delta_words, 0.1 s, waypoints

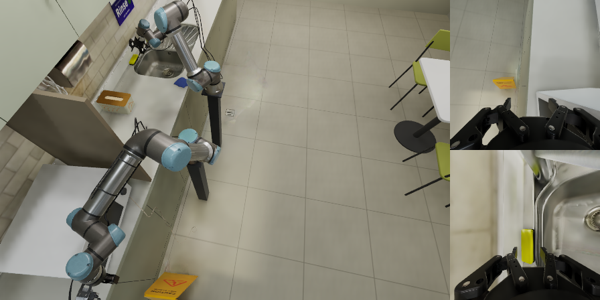R -751 1211 1614, -52 85 10, 83 53 -16, 58. L -527 1094 -32, -19 97 -15, -98 -17 13, 88. Camera 1293, 0 87 49, 100 0 0

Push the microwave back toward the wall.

R right 0 tipaway 0 close 1 L left 8 tipaway 1 ccw 1
